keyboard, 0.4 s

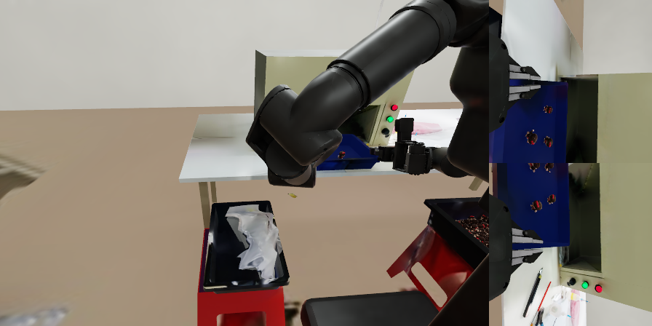R 529 416 809, -4 35 94, 100 0 4, 13. L 152 418 782, -10 34 93, 99 0 10, 13. Camera 495, 0 51 86, 100 0 0

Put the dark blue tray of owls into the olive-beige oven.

R> d5 w35 x13 L> d4 w36 x13
